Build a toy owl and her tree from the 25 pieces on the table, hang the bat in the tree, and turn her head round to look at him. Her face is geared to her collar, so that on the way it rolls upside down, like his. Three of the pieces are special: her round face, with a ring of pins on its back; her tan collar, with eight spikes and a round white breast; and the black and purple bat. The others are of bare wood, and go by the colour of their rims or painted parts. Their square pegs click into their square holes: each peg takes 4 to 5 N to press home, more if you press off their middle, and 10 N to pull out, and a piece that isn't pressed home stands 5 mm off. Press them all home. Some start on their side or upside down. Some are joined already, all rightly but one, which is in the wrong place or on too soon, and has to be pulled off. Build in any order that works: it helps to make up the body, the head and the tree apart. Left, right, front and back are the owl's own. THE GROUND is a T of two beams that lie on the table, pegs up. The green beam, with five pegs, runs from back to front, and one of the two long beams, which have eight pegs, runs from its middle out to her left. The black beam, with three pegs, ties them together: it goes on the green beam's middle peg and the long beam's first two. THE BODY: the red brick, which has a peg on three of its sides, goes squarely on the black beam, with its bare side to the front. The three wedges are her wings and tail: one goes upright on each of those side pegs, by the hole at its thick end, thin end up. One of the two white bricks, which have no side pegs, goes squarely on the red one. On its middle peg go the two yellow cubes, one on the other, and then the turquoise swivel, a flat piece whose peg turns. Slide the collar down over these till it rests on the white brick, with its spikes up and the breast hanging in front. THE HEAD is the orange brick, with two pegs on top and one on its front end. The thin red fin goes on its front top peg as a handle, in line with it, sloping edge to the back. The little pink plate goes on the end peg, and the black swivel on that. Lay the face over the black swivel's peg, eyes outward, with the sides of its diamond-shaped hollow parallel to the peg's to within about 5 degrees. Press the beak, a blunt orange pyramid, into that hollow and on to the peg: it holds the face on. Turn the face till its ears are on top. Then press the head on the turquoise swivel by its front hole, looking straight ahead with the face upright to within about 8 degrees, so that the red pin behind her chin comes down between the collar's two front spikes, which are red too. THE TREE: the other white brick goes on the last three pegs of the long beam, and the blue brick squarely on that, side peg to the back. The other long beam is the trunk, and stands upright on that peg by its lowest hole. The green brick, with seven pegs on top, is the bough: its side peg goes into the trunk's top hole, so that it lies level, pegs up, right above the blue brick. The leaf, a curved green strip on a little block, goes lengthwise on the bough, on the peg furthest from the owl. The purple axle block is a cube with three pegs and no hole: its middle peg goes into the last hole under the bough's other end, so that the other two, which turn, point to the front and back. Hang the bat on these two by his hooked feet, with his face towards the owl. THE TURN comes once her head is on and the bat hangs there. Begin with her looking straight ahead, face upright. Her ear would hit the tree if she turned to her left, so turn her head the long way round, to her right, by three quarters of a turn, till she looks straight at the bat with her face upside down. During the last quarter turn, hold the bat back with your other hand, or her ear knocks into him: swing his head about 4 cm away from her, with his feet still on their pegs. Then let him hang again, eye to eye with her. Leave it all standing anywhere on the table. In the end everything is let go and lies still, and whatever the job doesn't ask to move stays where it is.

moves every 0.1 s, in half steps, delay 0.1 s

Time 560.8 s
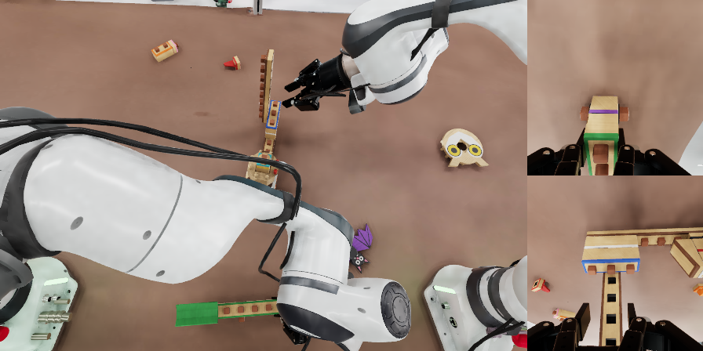C568 R516656372431572511483499401046e619541296 L510686245463593497507499400033e433566273

L492526498499500502490
L492530498
L490536498
L490538498
L490542498
L488546497
L488548497
L488550497
L488552497
L488552497
L488552497
L488552497
L488552497
L488552497
L488552497
L488552497
L488552497
L492536498
L495520497
L496510498
L499500497500500500490
R503492495504494500518 L499496497
R507482490506486501518 L498492499
R514456476515468501518 L498480499
R523434465523452502500 L498468499
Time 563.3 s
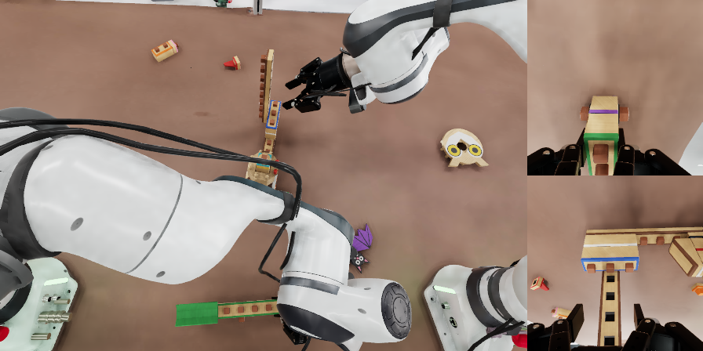C568 R515655371430571510486500401062e620540295 L510686245463593497507499400033e433566273

R535408450535434505500 L501448503499502497490
R542392440542422509500 L500430504499504497490
R546382435548418511500 L500402518498514490490
R547378434551416513500 L498380532498524486490
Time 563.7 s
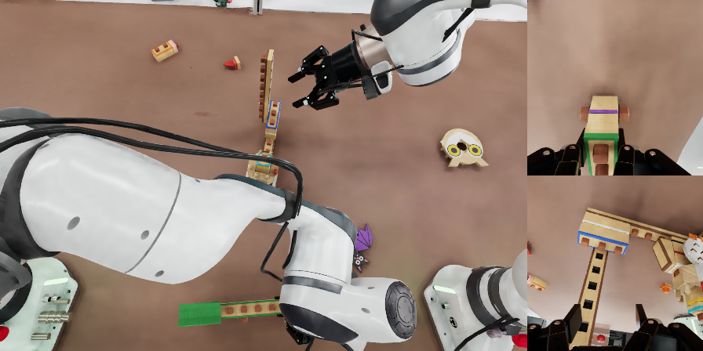C568 R519642364426567496518514403064e622535285 L513684245465594497507499400033e432565273

R546380431553418518500 L500356557498538477490
R541382431555418524500 L495342577499548469490
R541386427556422531500 L493336590502556463490
R539388426555424539500 L491336595506558459490
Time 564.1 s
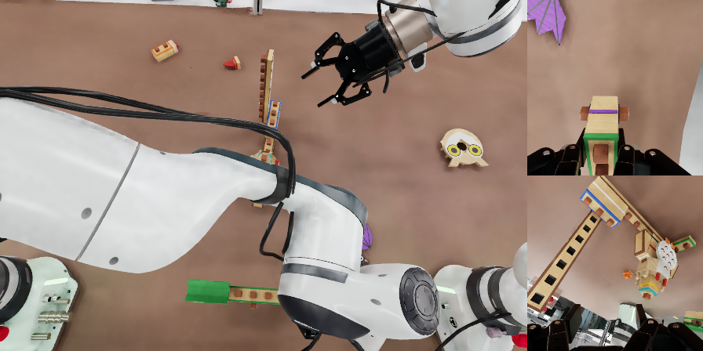C568 R526626352426563478554536424064e618530270 L519667251477597499490496401033e425557274

R542394420554426545500 L488342596511560459490
R546402416555430548500 L484348594514562460490
R532422422549440547500 L485356597518562462490
R518438429545450545500 L487364598522562464490
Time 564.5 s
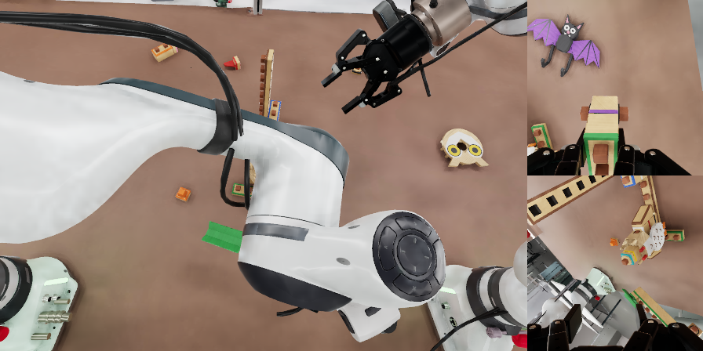C568 R534613338427556461568561460064e613528259 L524644265499600504461504408033e410543275

R494460446534466536500 L493374603523560465490
R478476458527478528500 L496382607525558465490
R469484477519490520500 L501392611525556465490
R470486488514494518500 L503398616527554466490
